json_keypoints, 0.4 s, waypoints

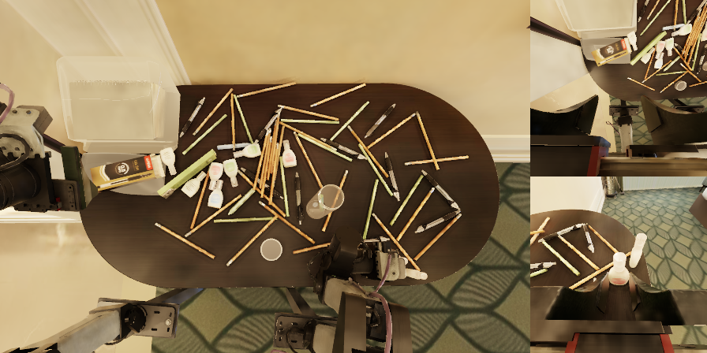R 196 -417 31, 9 -98 -16, -100 -9 -1, 38. L 276 275 303, 47 -1 -88, 1 -100 2, 87. Camera 195 -85 822, 24 2 -97, 8 -100 0
{"right": {"points": [185.4, -298.7, 50.7, 224.7, -414.2, 31.8, 167.1, -419.2, 30.9]}, "left": {"points": [219.6, 276.7, 408.9, 276.5, 222.0, 303.9, 275.1, 328.9, 301.9]}}

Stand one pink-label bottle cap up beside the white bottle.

{"right": {"points": [183.3, -298.7, 47.3, 203.1, -415.7, 26.7, 183.1, -417.4, 27.1]}, "left": {"points": [219.6, 276.7, 408.9, 276.3, 221.9, 303.9, 275.0, 328.9, 301.9]}}
